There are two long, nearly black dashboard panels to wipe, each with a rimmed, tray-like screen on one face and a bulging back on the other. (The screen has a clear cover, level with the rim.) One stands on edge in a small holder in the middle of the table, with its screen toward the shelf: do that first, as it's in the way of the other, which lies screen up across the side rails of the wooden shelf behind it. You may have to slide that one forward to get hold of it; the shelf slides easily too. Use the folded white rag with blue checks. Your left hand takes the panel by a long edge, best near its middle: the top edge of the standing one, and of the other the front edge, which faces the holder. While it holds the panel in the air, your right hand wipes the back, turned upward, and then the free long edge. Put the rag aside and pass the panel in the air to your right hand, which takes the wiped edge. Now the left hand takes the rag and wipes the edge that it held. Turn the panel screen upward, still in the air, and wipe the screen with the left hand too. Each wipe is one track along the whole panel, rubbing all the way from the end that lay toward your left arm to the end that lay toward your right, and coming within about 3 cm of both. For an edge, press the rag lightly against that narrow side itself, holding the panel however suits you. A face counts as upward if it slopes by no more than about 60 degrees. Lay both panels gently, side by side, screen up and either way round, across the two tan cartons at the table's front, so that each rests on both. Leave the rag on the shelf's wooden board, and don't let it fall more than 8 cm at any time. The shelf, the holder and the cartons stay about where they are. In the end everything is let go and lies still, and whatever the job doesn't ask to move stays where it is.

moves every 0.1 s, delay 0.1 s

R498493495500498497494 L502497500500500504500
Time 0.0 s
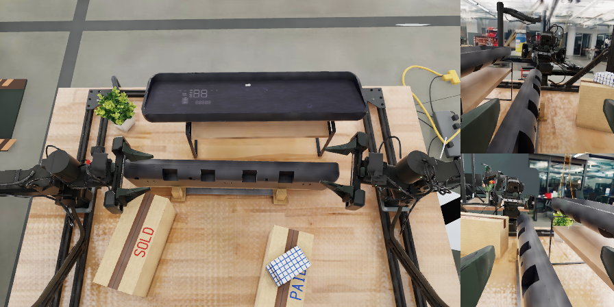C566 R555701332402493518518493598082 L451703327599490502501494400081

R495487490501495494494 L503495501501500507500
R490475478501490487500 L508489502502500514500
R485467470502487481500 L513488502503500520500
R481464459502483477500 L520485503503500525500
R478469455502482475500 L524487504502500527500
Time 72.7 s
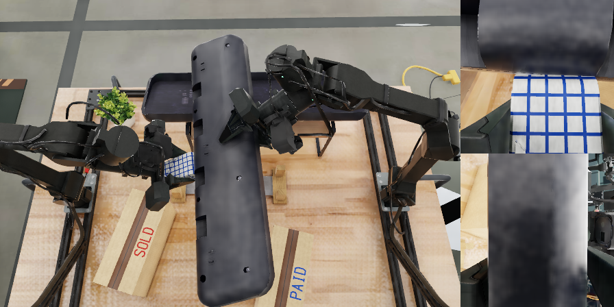C566 R497662326421544458451413500053 L478680320584554507514491401054

R500499498 L500499505
R500498498 L500498504
R500498498 L500498502
R500498498 L500498501
R500498498 L500498501
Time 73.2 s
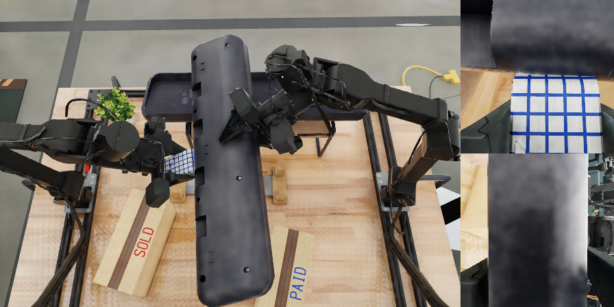C566 R497662326421544458452413500053 L478680322584554507514490401054

R500498498 L500498501
R500498498 L500498501
R501499498 L500498501
R500498498 L500498501
R500498499 L501498501
R500498499 L500498499
R500499498 L498497496499500500490
R500499498 L498499499
R500499498 L499499503
L500500507
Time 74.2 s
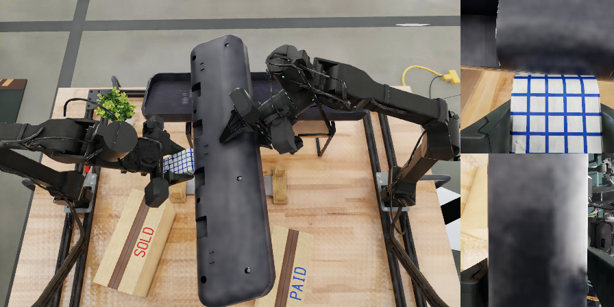C566 R497662326421544457452412500053 L478680322584554507515490402054

L500500509
R500499498 L499499512
R500498498 L499500513
R500499498 L499499516
L499499517
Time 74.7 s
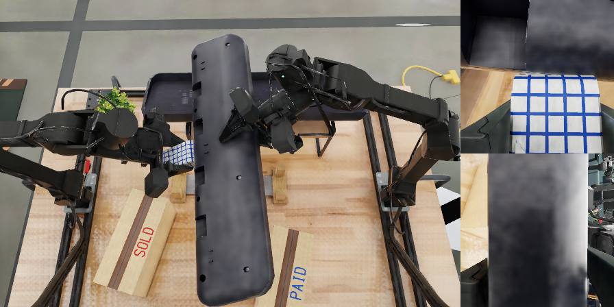C566 R497662326421544458452412500053 L477680327584554506514489402054

R500499498 L499501518
R500499498 L499501518
L499500518
L499500519
L499501518
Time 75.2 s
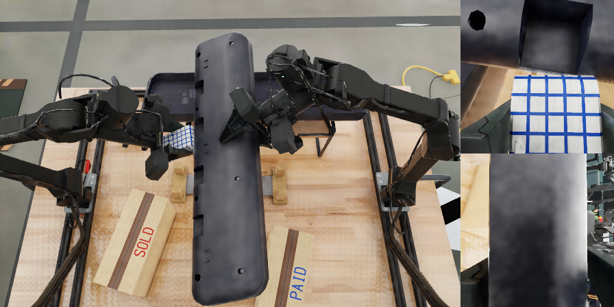C566 R497662326421544458452413500053 L476680337584553506515489402054

L500500517
L500500517
L500501518
L500501518
L501501517
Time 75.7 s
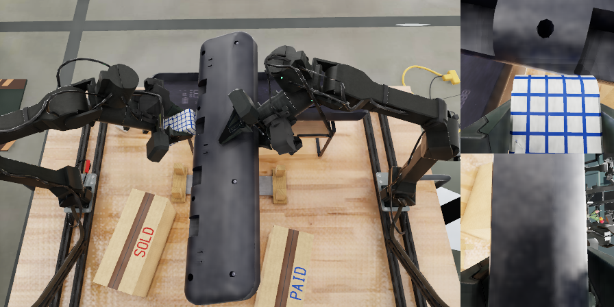C566 R496663326421544457451413500053 L476679348585552507516488402054

R501498500 L501500517
L501501517
L501501517
L501502517
L501502517
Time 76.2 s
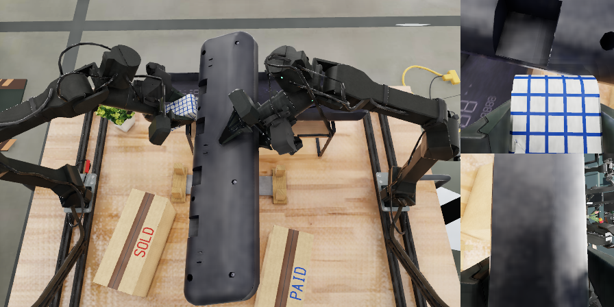C566 R496662326421544457451413500053 L476679356585552507516488402054

L501500517
L501501517
L501501517
L501501516
L501501517
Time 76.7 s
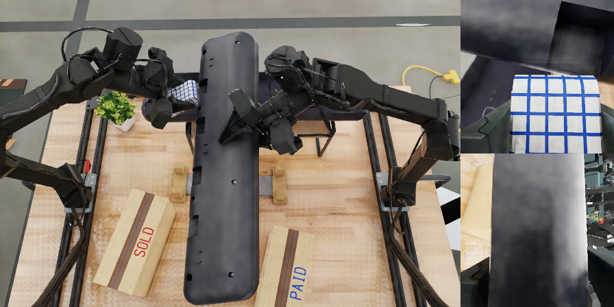C566 R497663326421544457451413500053 L477679366585552507516488402054

L501502517
L501502517
L502501516
L502501517
L501501517
